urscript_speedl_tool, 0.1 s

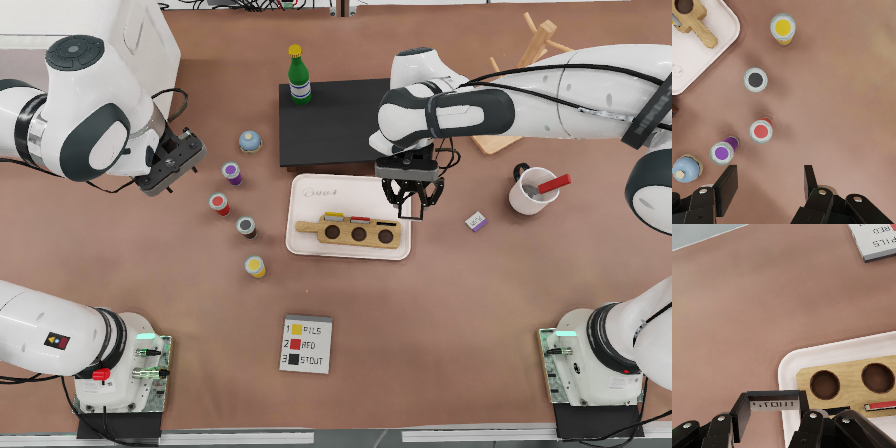R 157 927 375, 4 83 -55, -98 15 16, 45. L -323 776 393, -1 100 1, -71 0 -71, 58. Camera 1037, -1 94 35, 100 2 0

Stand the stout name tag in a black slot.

speedl(in_tool([-0.046, 0.047, 0.018, 0.02, 0.36, -0.08]), a=5) # right
rq_move(240) # right
speedl(in_tool([0.000, 0.000, 0.000, 0.00, 0.00, 0.00]), a=5) # left
rq_move(87) # left
